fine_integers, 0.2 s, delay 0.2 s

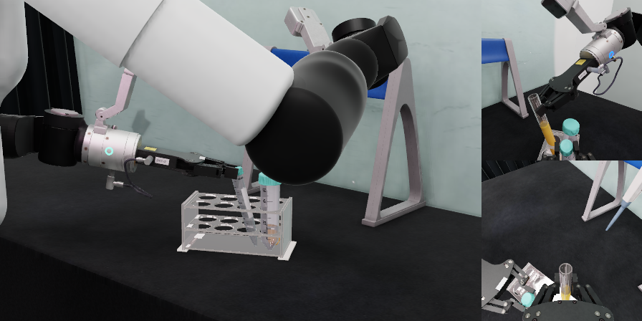R 522 -76 158, 26 77 -59, 91 -39 -11, 18. L 445 -66 124, 64 -75 -17, -76 -65 5, 21. Camera -383 -840 410, 72 66 -23, 68 -74 1
52213,-7615,15806,-20219,-12481,-9362,1776,44454,-6598,12371,18803,-8100,15376,2112

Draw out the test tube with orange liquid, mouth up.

52213,-7615,15806,-20222,-12491,-9369,819,44383,-6668,12165,18817,-8119,15332,1372
